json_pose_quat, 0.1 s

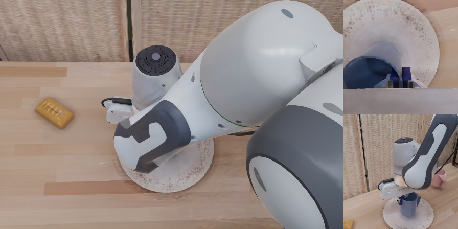R 347 229 102, 0 0 -100, 14 99 0, 5. Camera 1 249 898, 44 -8 -89, -4 -100 7
{"arm": {"position": [0.347, 0.229, 0.102], "rotation": [0.002, 0.070, 0.998, 0.000], "gripper": 0.005}}

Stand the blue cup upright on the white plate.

{"arm": {"position": [0.347, 0.229, 0.094], "rotation": [0.002, 0.070, 0.998, -0.001], "gripper": 0.000}}
